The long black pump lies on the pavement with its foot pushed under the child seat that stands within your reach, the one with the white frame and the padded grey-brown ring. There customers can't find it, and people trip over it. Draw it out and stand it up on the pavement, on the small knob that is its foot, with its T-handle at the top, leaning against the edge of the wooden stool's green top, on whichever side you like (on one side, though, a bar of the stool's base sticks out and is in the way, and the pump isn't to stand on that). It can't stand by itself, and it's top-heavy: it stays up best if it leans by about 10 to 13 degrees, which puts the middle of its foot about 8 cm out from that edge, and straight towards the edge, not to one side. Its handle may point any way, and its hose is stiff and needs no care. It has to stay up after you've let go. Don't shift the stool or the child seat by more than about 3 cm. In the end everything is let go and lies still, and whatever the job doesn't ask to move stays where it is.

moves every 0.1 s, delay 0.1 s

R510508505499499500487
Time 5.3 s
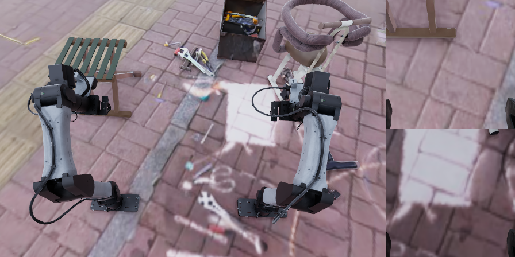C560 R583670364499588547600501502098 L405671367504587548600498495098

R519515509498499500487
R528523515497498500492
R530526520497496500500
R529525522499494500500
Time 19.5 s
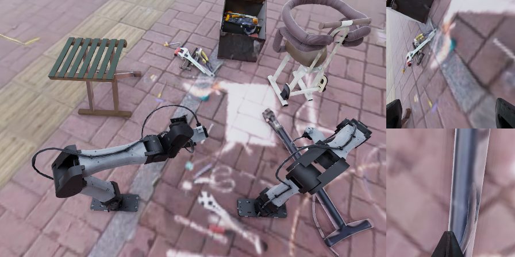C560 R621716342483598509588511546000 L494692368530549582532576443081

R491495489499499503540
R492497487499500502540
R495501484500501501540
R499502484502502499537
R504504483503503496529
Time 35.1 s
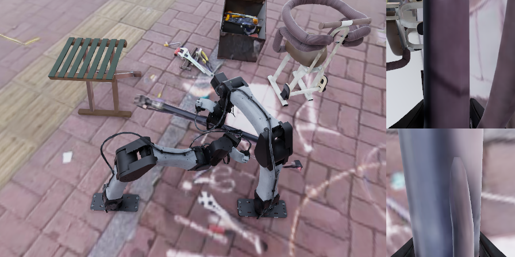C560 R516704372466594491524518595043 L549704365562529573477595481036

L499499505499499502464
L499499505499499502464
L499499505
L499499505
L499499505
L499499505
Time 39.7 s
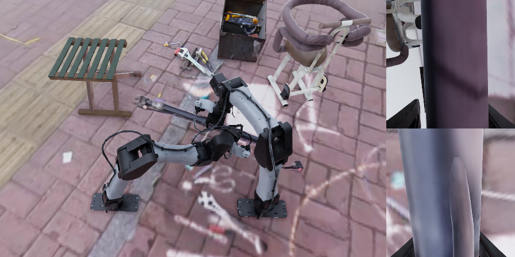C560 R516705371468594491525518595043 L549704370559531574476595480050

R499499502 L506504491499503499500
R499499502 L506504491499503499500
R499499502 L506504491499503499500
R499500502 L506504491500503499500
R500499502 L506504491499503499500
R499500502 L506504492499503499500
R499499502 L506503492500503499500
R499499502 L506502492500503499500
R499499502 L506502488500503499500
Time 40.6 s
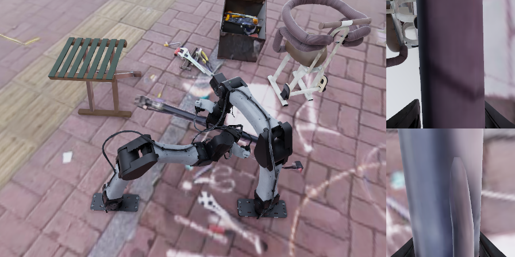C560 R516705371468594491525518595043 L549704370559531574475595480050

R499499502 L507501485500503499500
R499499502 L508501483500503499500
R499500502 L506501485
R499499502 L507500482499503499500
R498499501 L507500481499503499500
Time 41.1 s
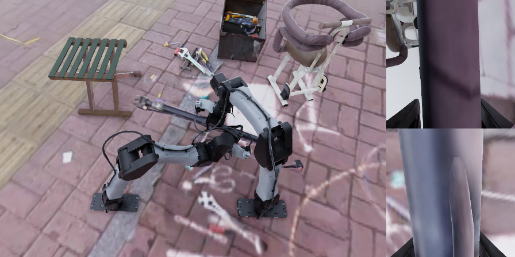C560 R517705372468594490524518595043 L549704370559531574475595480050

R498499501 L507500482
R498499500 L506500485
R498499500 L505499488
R498499500 L504499489
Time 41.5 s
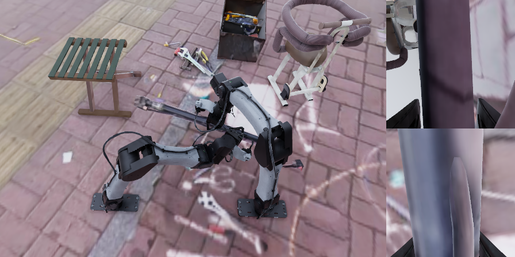C560 R517705372468594490524518596043 L550705368560532574474595480050

R498499500 L504499489
R498499500 L504499489499502498500
R498499500 L504499489499502498500
R498499500 L504499489499502498500
R498499500 L505499489499502498500
R498499500 L505499489499502498500
L504499490499502498500
L503499492
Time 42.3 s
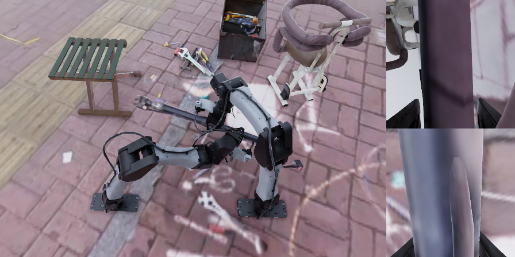C560 R516705371467594490524518595043 L550705367560532574475595480050

L503499493
L503499493
L502499493
L503499493
L503499493
L503499493
L503499493
L503499493
L502499493
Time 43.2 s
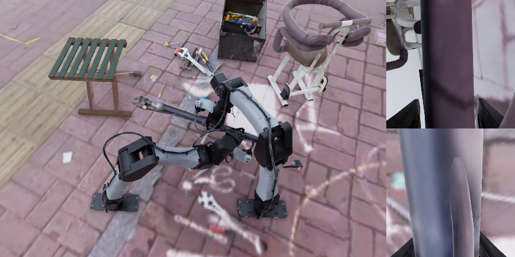C560 R516705372466594490523519595043 L550705366560532574475595480050

L501499495
L500499498
hold
hold
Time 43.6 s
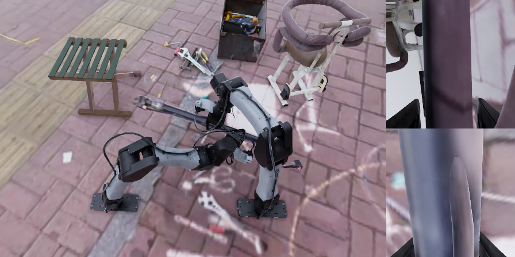C560 R516705372466594490523519595043 L551705365561532573475595480050

L498499502
L496499504
L495499506
L496500505
L495500506
L495499506
L495499505
L496498504
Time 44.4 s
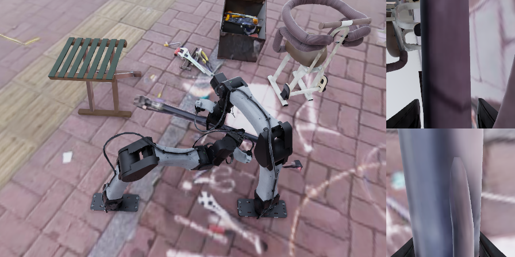C560 R516705372466594490523519595043 L551705366561532573475595479050

L496498504
L496498504
L496498504501500499460
L496498504501500499460
L496498504501500499465
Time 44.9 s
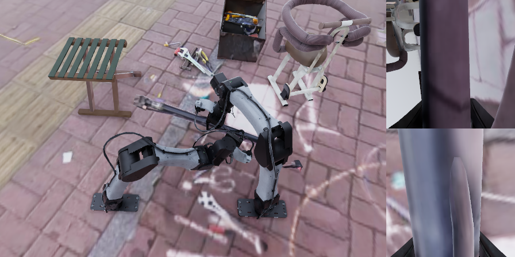C560 R516705372466594490524519595043 L551705366561532573475595479036

L496498504501501499464
L496498504501501499464
L496498504
L497497503
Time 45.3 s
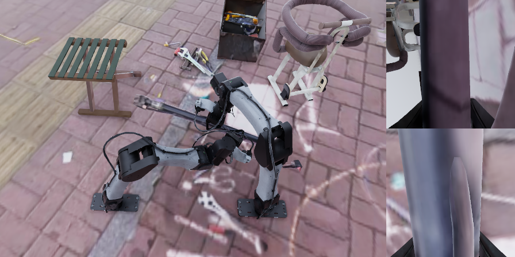C560 R516705372466594490524518595043 L551705366561532573475595480036

L497497503
L497497502
L497497502
L497497502
L498497502
L498497502
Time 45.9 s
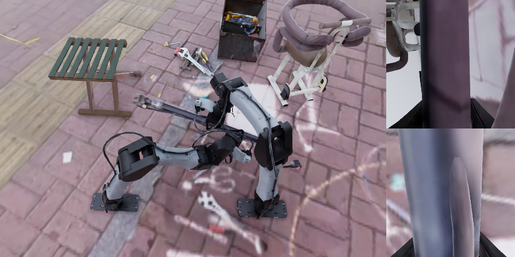C560 R516705372466594491524518595043 L550705366561531573475595480036

L498497502
L498497501
L498497502
L498497501
L498497501
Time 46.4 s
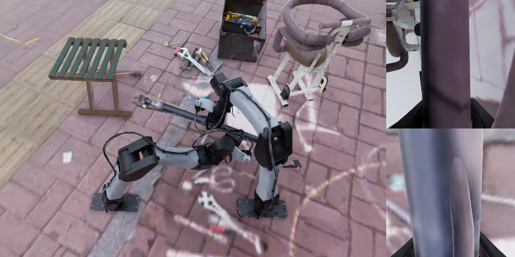C560 R516705372466594491524518595043 L550705366561531573475595480036

R501500498500500499518 L498497501
R501500498500500499518 L498497501
R501500498500500499517 L498497501
R503504500 L502482505504499499490
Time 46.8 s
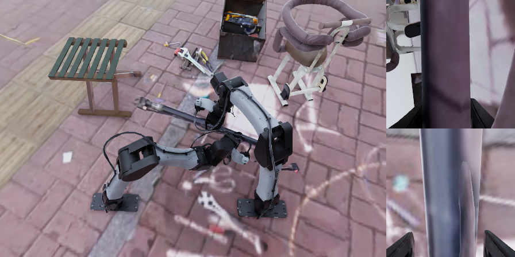C560 R515703372464593491523519596059 L549712365561538569472592474036

R504508501500500497500 L506461509510498494490
R504509502500500497500 L508451511511498491490
R510499503501501497516 L509450511511498490490
R515488504501502497516 L509450510512498491490
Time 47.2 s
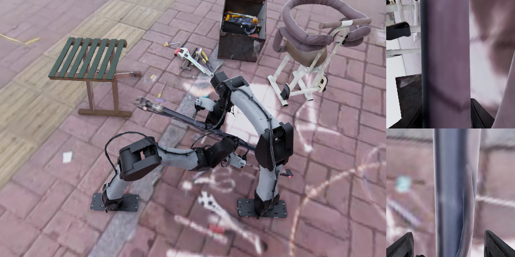C560 R515702371464593491522518596063 L547718364560544567467590470036

R529475509505504498509 L509450510512498491490
R539466511508506499500 L509450510512498491490
R550466511510508499500 L509450510512498491490
R555467512512508499500 L509450510512498491490
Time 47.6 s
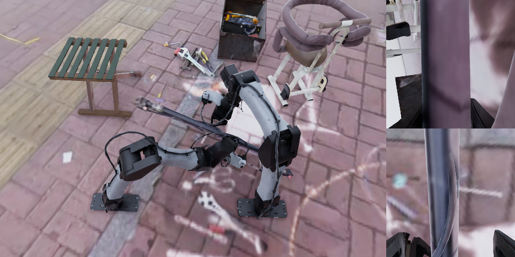C560 R523692375461592498527513595075 L547718364560544567467590470036

R551475512512508499500 L509450510512498491490
R545482512511507499500 L509451510511498490490
R536489512509505499500 L507455509510497491490
R532493513509505499500 L504464507508497492490
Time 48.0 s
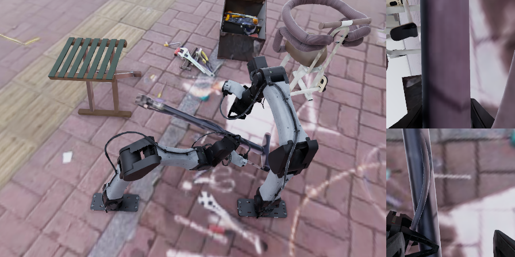C560 R539681377459590515537501593075 L549714365561540569469592474036

R529495513508504499500 L501473504505498494490
R524496512507504499500 L500478502504498495490
R520498512507503499500 L501479502504499496490
R517500513506503499500 L501479501504499496490
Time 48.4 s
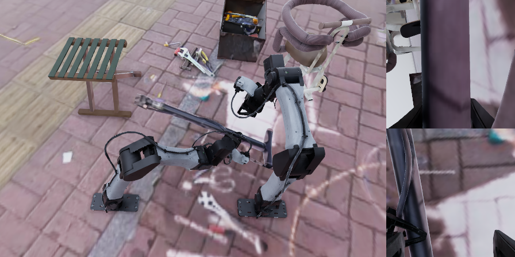C560 R549676379459588524541495591075 L550711366560537571471593476036

R515501513506503499500 L501479501504499495490
R511504512504503499500 L501479501503500495490
R510505511503502499500 L501479501503500495490
R510506510503502499500 L501479501503500495490
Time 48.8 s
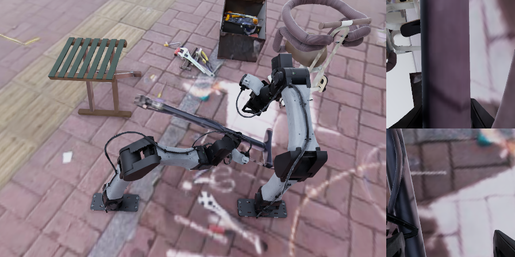C560 R552674380458586529543491590075 L549711366560537571471593476036

R511506511503503498500 L502479501503500495490
R509506510502503498500 L502479501503500495490
R509507509502502498500 L502479501503500495490
R511507510502503498500 L502479501503500495490
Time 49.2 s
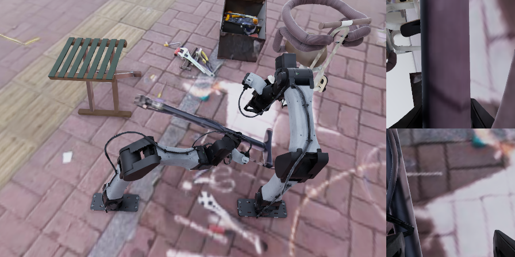C560 R554673381458585532544489589075 L549711366560537571471593476036

R510508510502503498500 L501479501503500495490
R507508509501502498500 L501480501503500496490
R504510508 L501481500503500496490
R504511508 L501482500503500496490
